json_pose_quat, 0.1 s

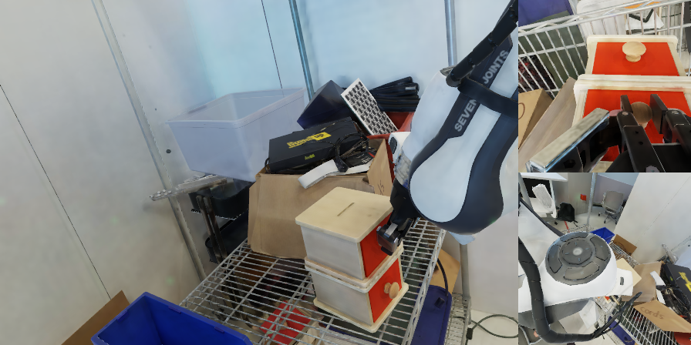R 572 -191 167, 42 -12 -90, 15 99 -6, 24. Camera 336 336 580, 65 -67 -36, -76 -61 -25
{"arm": {"position": [0.572, -0.191, 0.167], "rotation": [0.220, 0.068, 0.972, -0.047], "gripper": 0.024}}

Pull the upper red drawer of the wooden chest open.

{"arm": {"position": [0.530, -0.184, 0.166], "rotation": [0.210, 0.070, 0.974, -0.046], "gripper": 0.000}}
